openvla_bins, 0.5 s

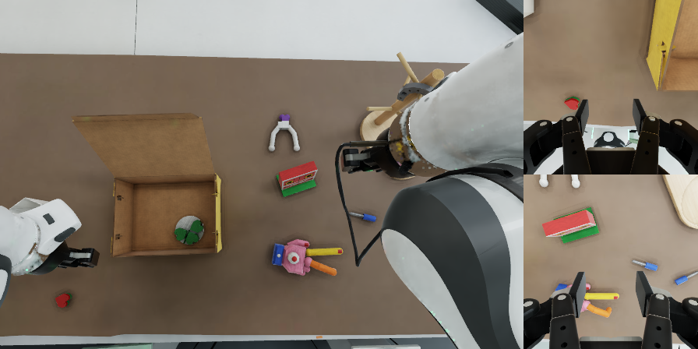R 191 -14 492, -3 15 99, 100 -3 3, 50. L -409 197 594, -9 44 89, 100 2 9, 54. Camera 751, 2 -15 -99

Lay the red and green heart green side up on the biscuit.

128 128 128 128 128 128 146 96 158 146 114 133 149 159
